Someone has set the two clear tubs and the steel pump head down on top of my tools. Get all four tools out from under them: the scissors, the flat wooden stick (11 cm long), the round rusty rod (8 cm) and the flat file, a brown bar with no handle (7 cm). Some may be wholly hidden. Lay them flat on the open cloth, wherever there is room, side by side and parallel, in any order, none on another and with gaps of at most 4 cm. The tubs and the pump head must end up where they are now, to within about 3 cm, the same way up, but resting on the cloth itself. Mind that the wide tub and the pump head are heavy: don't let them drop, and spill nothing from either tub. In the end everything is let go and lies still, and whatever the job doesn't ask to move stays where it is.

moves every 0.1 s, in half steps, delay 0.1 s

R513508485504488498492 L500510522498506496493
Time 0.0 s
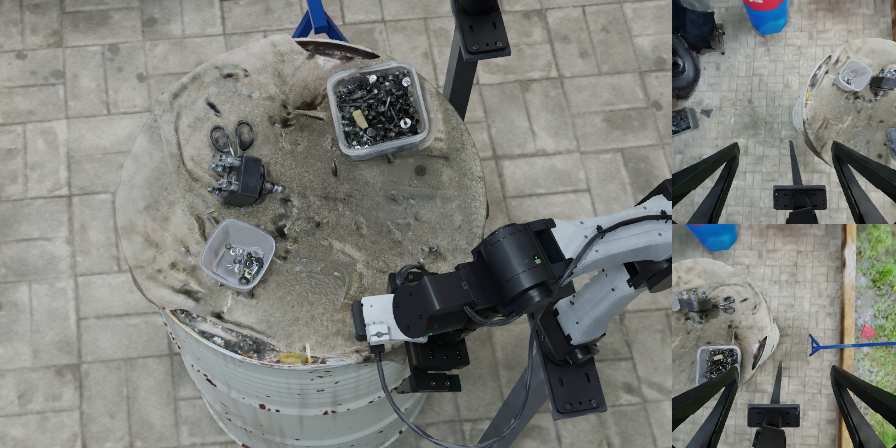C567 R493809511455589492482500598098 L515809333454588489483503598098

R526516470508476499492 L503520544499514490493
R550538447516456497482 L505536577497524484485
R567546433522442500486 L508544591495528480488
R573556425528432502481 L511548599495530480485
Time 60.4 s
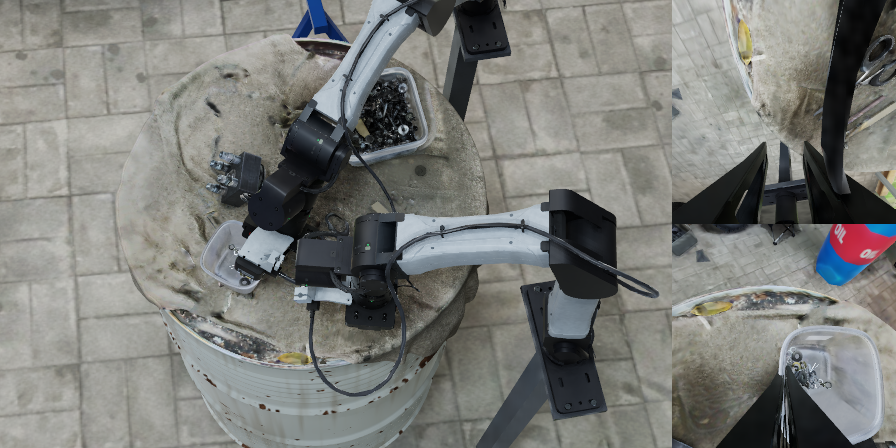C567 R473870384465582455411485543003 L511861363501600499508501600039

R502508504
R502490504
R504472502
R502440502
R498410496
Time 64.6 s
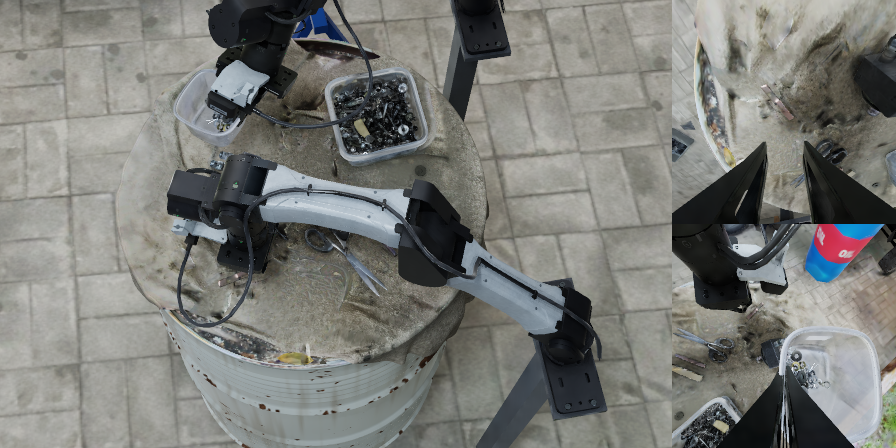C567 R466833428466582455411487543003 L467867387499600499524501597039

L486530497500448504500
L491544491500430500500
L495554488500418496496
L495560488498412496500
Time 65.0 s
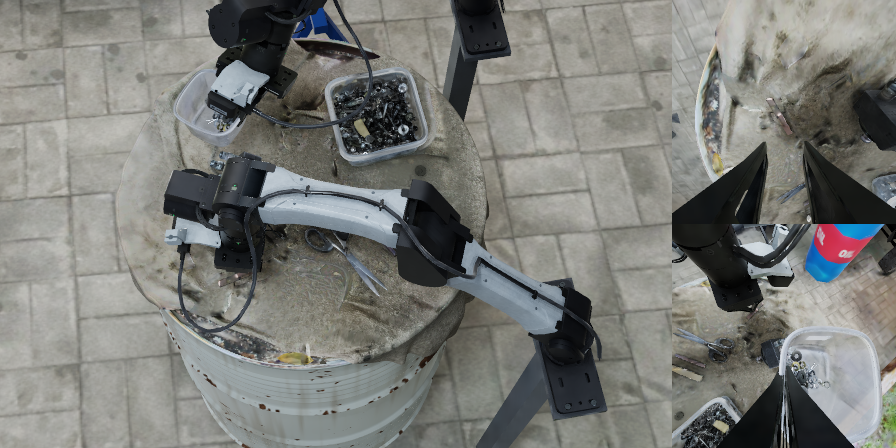C567 R466833428466582455411487543003 L462869387492600500498500600038

L499568486498424494500
L505572486497438492500
L513568487497460490500
L515562489497476492500
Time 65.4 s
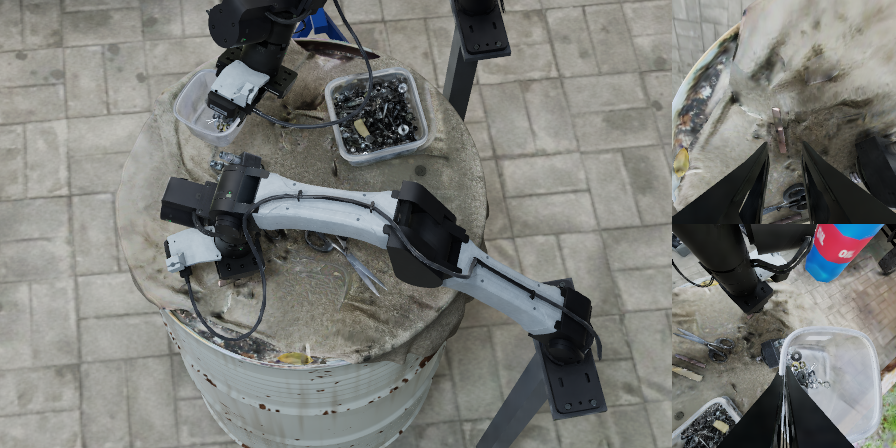C567 R466833428466582455411487543003 L460877385491600498468499595036

L517560489497486492500
L519556489497490490500
L519540489497492492500
L517532491497494492500
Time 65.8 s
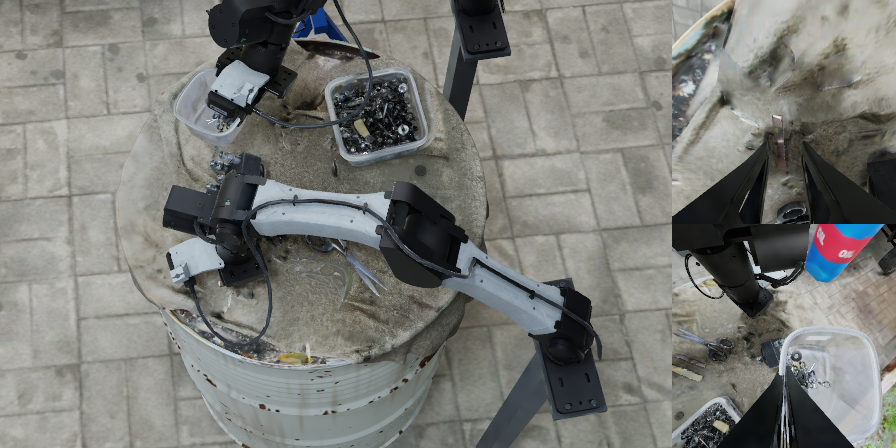C567 R466833428466582455411487543003 L460882385492600498464499593036

L519526489497494492500
L515522491497494492500
L515522491497494492500
L515520491497496492500
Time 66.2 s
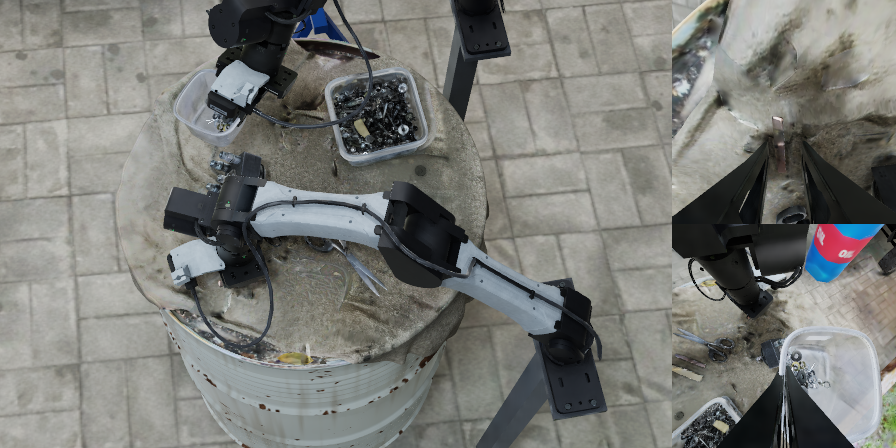C567 R466833428466582455411487543003 L460883385492600498464499593036

L515518491496496494500
L513516493496498494500
L513512493496498494500
L511512493496498496500
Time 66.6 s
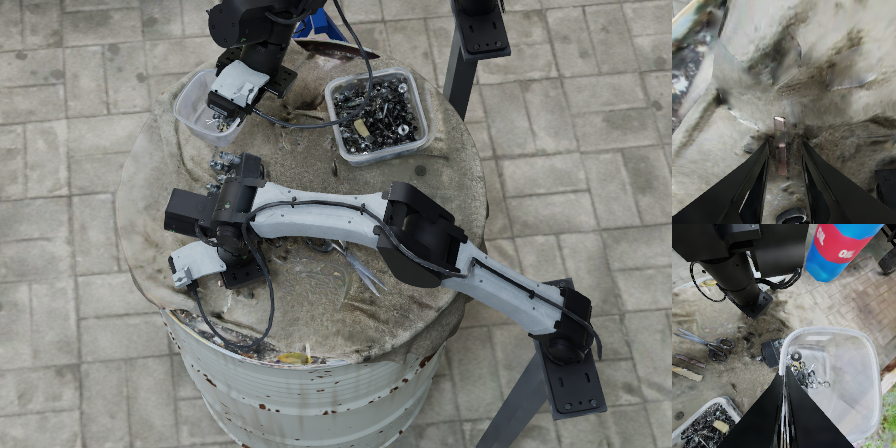C567 R466833428466582455411487543003 L461884385493600497462500593036

L508512495
L511512493496500494500
L511512493496500494500
L509512493
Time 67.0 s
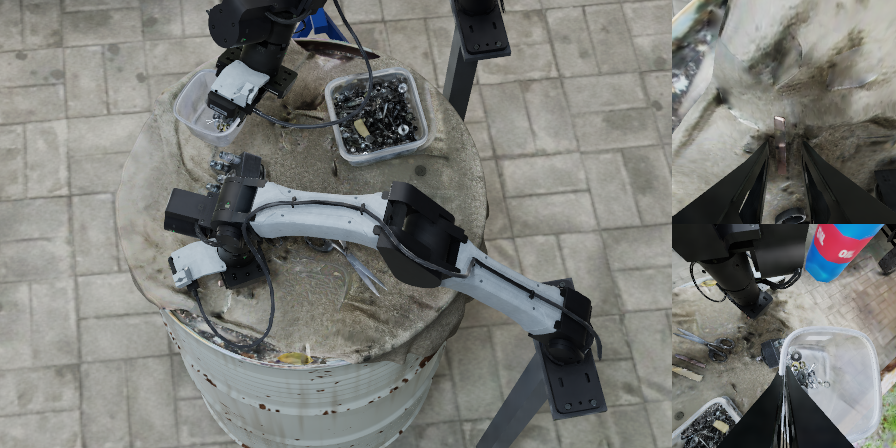C567 R466833428466582455411487543003 L461884385493600497462500592036

L508512495
L508512495
L508512495
L506512494
L506512494
L506512494
L508512495498500496464
L506512494498500496464
L506510496498500498488
L506510500498500498491
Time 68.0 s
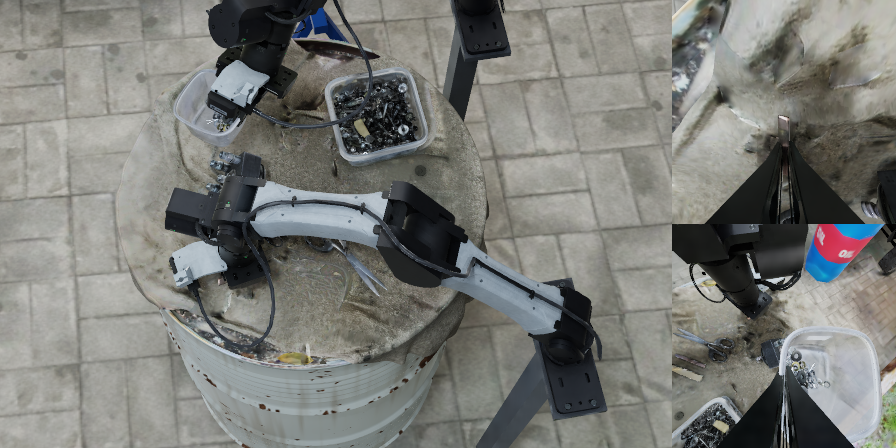C567 R466833428466582455411487543003 L461884385493600496462501593009

L506510500500500496491
L506510498500500496491
L494456502502500504491
L482402505503500510491
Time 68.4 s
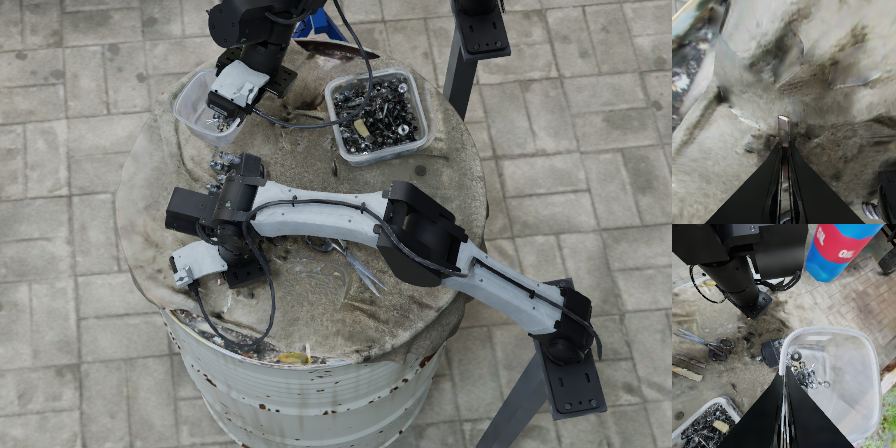C567 R466833428466582455411487543003 L462884384495600495462503593009

L473406508505500514491
L451418515508500527491
L467442512509500521491
L471448512507500519491
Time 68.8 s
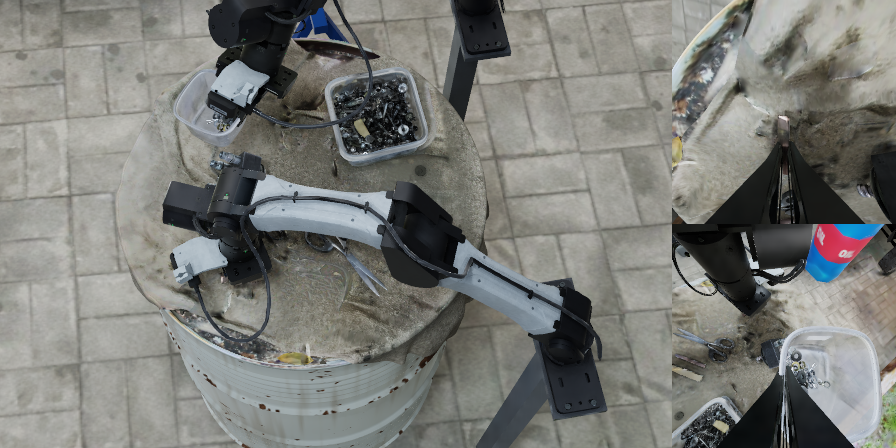C567 R466833428466582455411487543003 L463879384497600494462504593009

L500430522507516517491
L532410534507532517491
L573416545507552513491
L592422563509568517491
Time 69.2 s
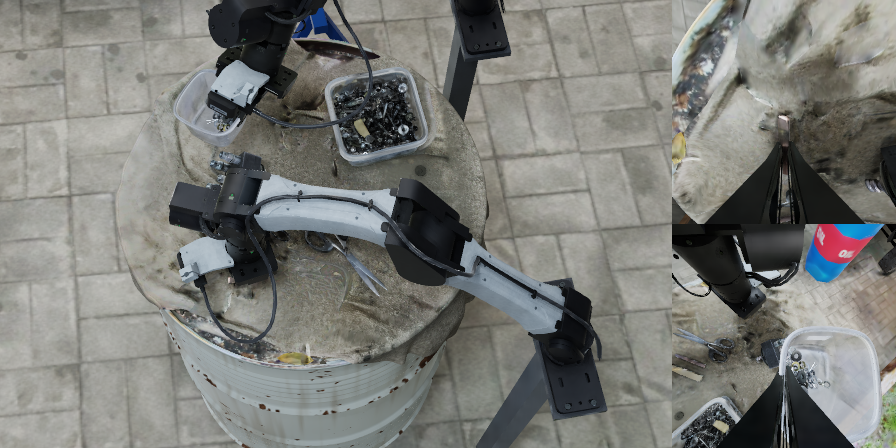C567 R466833428466582455411487543003 L469877385498600494471505595009

L605440570509576513491
L614458566507578509491
L614468564508578507491
L614468564510580507491
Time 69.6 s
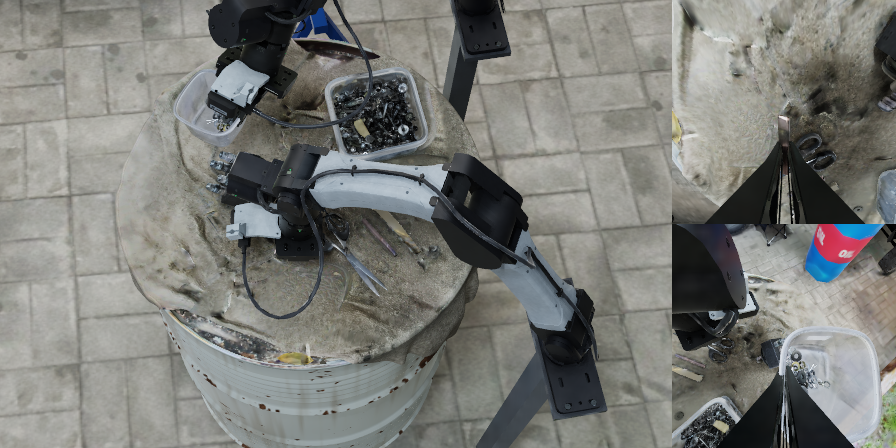C567 R466833428466582455411487543003 L489876394496600494507506600009

L612464568512580507491
L612464568512580507491
R503500486 L612468568512578507491
R506500472 L612472568514578507491
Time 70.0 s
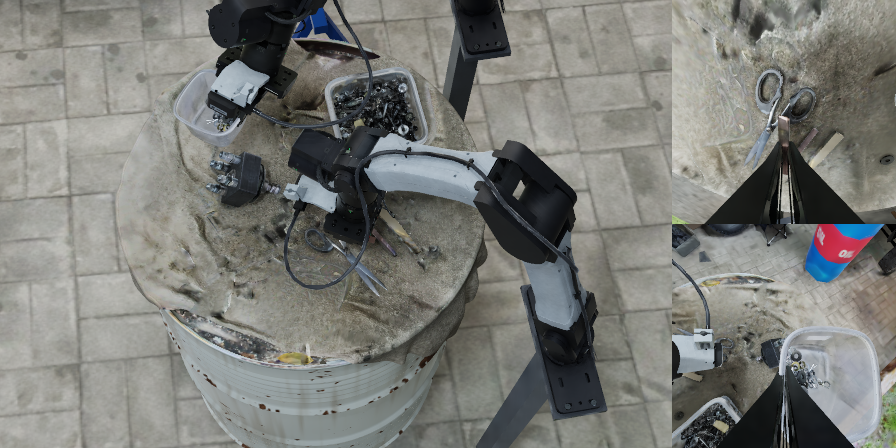C567 R466833428466582455411487543003 L510876403497600495545506589009

R510498445502498502498 L604484565514572505491
R511490423 L596496561514566503491
R517480403499498508498 L561510546514546503491
R517476399499500508498 L530518532514528503491
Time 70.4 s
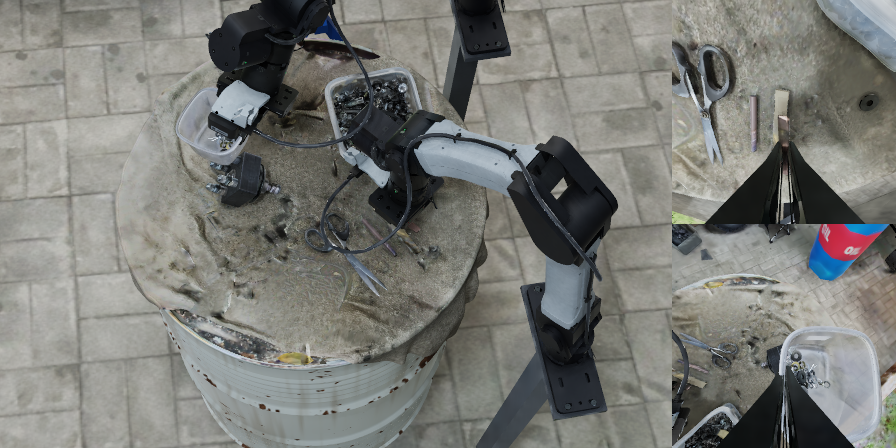C567 R468836418468583455410488541003 L527880411497600497572505569009

R513478401499502508498 L506516523514514505491
R511482401501504510498 L505516520512510503491
R511496405501504510498 L505506520512508501491
R513508407499504510498 L505498520510508501491
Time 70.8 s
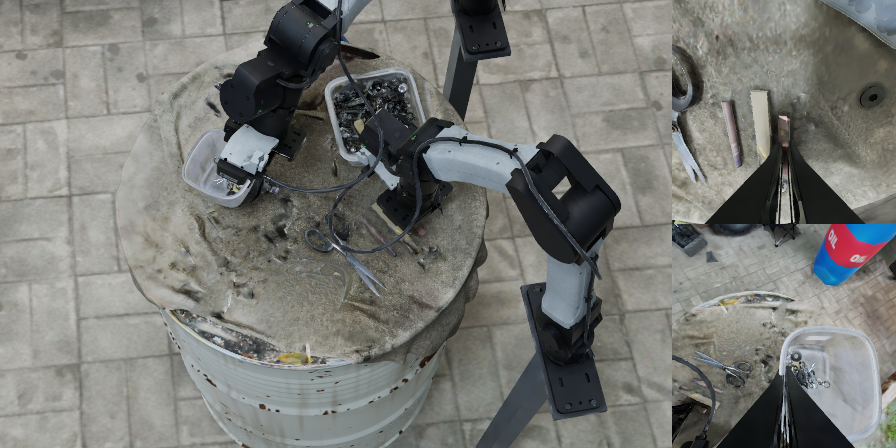C567 R471836401468583455409487540003 L527884411495600499574505567009

R512530421499504508498 L505492520510508501491
R509548432501504508498 L505492520510508501491
R506560448501504508498 L505492520510508501491
R503568458499504508498 L505492520510506501491
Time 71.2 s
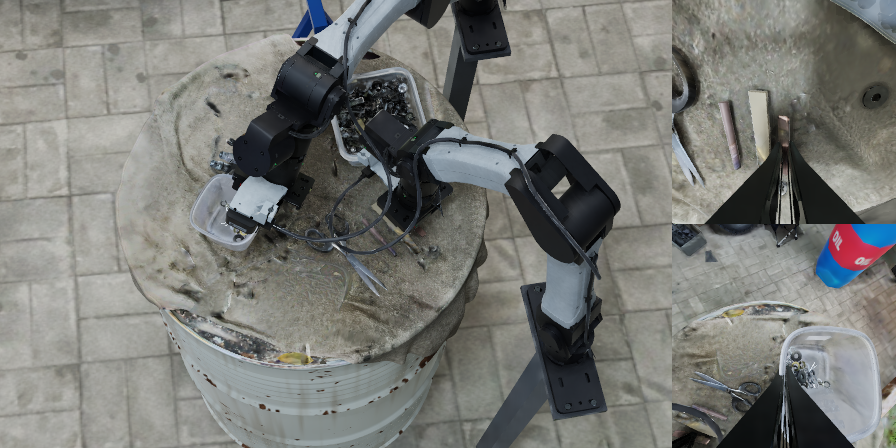C567 R472846388467583455409485540003 L527884411494600499575505567009

R508578474502502506498 L505492518508506499491
R511588485506502502498 L507492515508504499491
R513572491506502502498 L505492512506504498491
R509558491 L505492510506502498491
